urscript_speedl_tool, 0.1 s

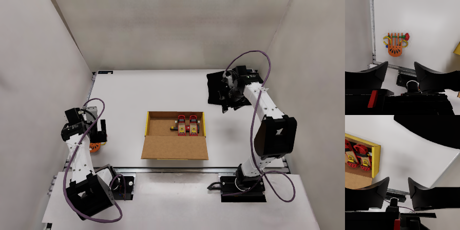R 270 781 541, -10 94 33, 97 1 26, 55. L -400 816 395, -20 86 47, 98 14 16, 85. Camera 946, -2 84 54, 100 2 0

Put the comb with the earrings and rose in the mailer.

speedl(in_tool([0.000, 0.000, 0.000, 0.00, 0.00, 0.00]), a=5) # right
rq_move(95) # right
speedl(in_tool([-0.015, -0.039, 0.028, 0.03, -0.13, -0.03]), a=5) # left
rq_move(1) # left
